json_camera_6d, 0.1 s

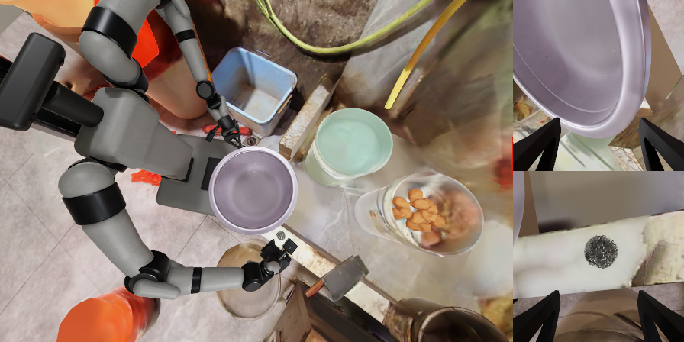R 94 329 748, 27 -15 95, 74 67 -10, 62. L -79 -124 766, 44 71 56, -12 -57 81, 61. Camera 1063, -12 -23 -97
{"right": {"position": [0.094, 0.329, 0.748], "rotation": [0.617, -0.731, -0.292, 0.739, 0.665, -0.103], "gripper": 0.062}, "left": {"position": [-0.079, -0.124, 0.766], "rotation": [-0.891, 0.424, 0.162, -0.123, -0.569, 0.813], "gripper": 0.061}}

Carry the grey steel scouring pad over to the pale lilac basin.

{"right": {"position": [0.099, 0.327, 0.761], "rotation": [0.607, -0.737, -0.297, 0.746, 0.657, -0.106], "gripper": 0.063}, "left": {"position": [-0.079, -0.124, 0.766], "rotation": [-0.891, 0.424, 0.163, -0.122, -0.568, 0.814], "gripper": 0.063}}
